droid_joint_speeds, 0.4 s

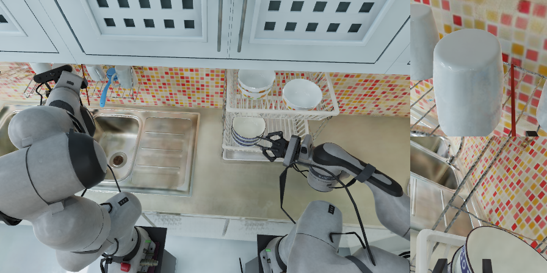R joints 65 -75 -104 -165 7 165 -145, 423 -196 208, 42 88 -23, 80 -24 54, 29. L joints 49 -10 -23 -152 -5 204 -2, 538 598 391, 75 46 -47, 52 -85 0, 88. Camera -114 -17 1105, 52 5 -85, 7 -100 -2

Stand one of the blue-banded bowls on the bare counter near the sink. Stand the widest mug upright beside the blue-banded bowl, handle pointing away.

[0.16, -0.06, -0.04, 0.02, 0.01, 0.15, -0.01, 0.67, -0.05, 0.20, 0.17, 0.17, 0.31, 0.06, -0.10, 0.00]
